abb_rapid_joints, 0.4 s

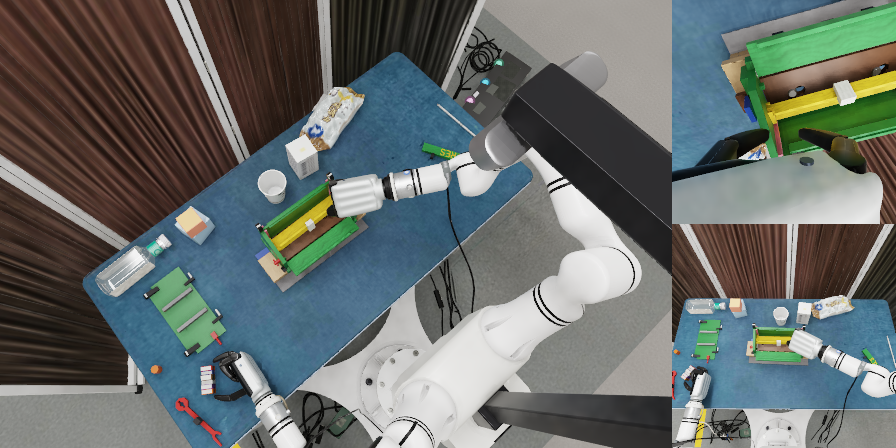R joints 69 -73 -7 -87 -87 55 -29, 450 -64 180, 40 5 -92, 22 96 15, 28, tips -9 75 129, -8 126 135, -15 88 81, -33 87 76, -52 92 73. L joints 10 -110 -32 -56 -58 -60 -85, 336 415 32, 50 80 -34, 85 -53 0, 74, tips -7 53 139, -7 144 147, 6 89 89, 23 90 84, 42 97 82. Camera 139 207 1201, 26 -21 -94, -64 -77 0
T_ROB_R: MoveAbsJ [69.4,-72.9,-7.0,-87.0,-86.9,55.1,-29.0], vmax, fine, tool0;
T_ROB_R: g_MoveTo 28.0;
T_ROB_R: Set_thumb [-9.3,74.8,129.0];
T_ROB_R: Set_index [-8.5,125.7,135.0];
T_ROB_R: Set_middle [-15.0,88.0,80.7];
T_ROB_R: Set_ring [-32.9,87.4,75.9];
T_ROB_R: Set_little [-51.9,92.2,72.7];
T_ROB_L: MoveAbsJ [9.5,-110.3,-31.9,-56.3,-57.9,-60.5,-85.4], vmax, fine, tool0;
T_ROB_L: g_MoveTo 73.9;
T_ROB_L: Set_thumb [-7.4,53.1,139.1];
T_ROB_L: Set_index [-7.3,143.6,147.4];
T_ROB_L: Set_middle [5.6,89.0,88.8];
T_ROB_L: Set_ring [23.4,90.3,84.2];
T_ROB_L: Set_little [41.9,97.1,81.7];

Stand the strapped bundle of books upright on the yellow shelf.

T_ROB_R: g_MoveTo 34.7;
T_ROB_R: Set_thumb [-9.3,75.6,128.8];
T_ROB_R: Set_index [-8.5,125.0,134.8];
T_ROB_L: MoveAbsJ [7.4,-110.7,-32.1,-52.3,-58.0,-61.5,-88.0], vmax, fine, tool0;
T_ROB_L: g_MoveTo 79.7;
T_ROB_L: Set_thumb [-7.4,53.9,139.1];
T_ROB_L: Set_index [-7.3,143.4,147.4];
